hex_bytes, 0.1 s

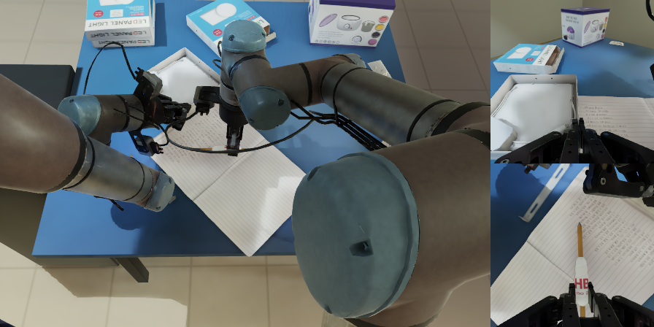R 6 793 473, -4 99 -14, 9 14 99, 20. L -116 791 580, 54 64 54, 71 0 -71, 3. Camera 854, 4 88 48, 100 -4 0

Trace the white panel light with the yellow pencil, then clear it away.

81F81A8137E181D7EEFFC8067CB817800800800FFF
